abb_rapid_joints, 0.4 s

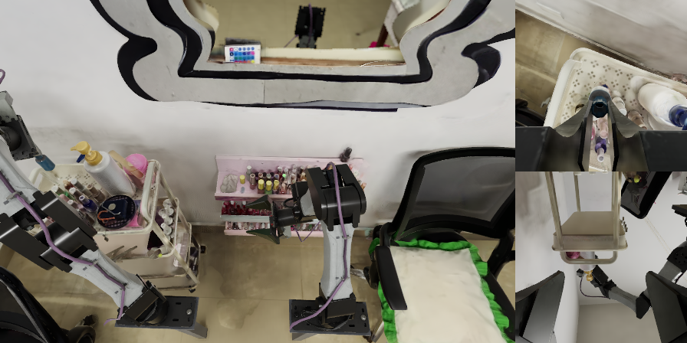R joints 10 126 45 7 -69 108, 278 -9 99, -6 93 -35, -100 -6 1, 86. L joints 49 109 118 -59 17 19, 336 557 360, 63 28 -73, 40 -91 0, 16. Camera -97 -41 950, 55 1 -83, 3 -100 0
T_ROB_R: MoveAbsJ [10.2,126.3,45.0,7.2,-68.6,107.5], vmax, fine, tool0;
T_ROB_R: g_MoveTo 85.9;
T_ROB_L: MoveAbsJ [49.3,108.7,117.7,-58.7,17.2,18.9], vmax, fine, tool0;
T_ROB_L: g_MoveTo 15.5;

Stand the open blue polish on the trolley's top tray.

T_ROB_R: g_MoveTo 87.0;
T_ROB_L: MoveAbsJ [48.7,110.9,116.0,-54.3,18.1,19.4], vmax, fine, tool0;
T_ROB_L: g_MoveTo 0.0;
